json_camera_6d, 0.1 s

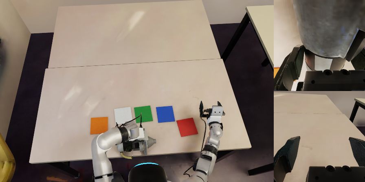R 383 63 1086, 4 -82 57, 100 2 -4, 82. L -48 268 1048, -18 58 79, 14 81 -57, 68. Camera 1085, 0 -48 -88
{"right": {"position": [0.383, 0.063, 1.086], "rotation": [-0.028, -0.572, -0.820, 0.999, 0.016, -0.045], "gripper": 0.082}, "left": {"position": [-0.048, 0.268, 1.048], "rotation": [0.975, -0.009, 0.222, 0.137, 0.811, -0.568], "gripper": 0.068}}

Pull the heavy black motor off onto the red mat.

{"right": {"position": [0.383, 0.063, 1.086], "rotation": [-0.028, -0.571, -0.820, 0.999, 0.016, -0.045], "gripper": 0.082}, "left": {"position": [-0.044, 0.250, 1.055], "rotation": [0.978, 0.169, 0.124, -0.064, 0.803, -0.593], "gripper": 0.050}}
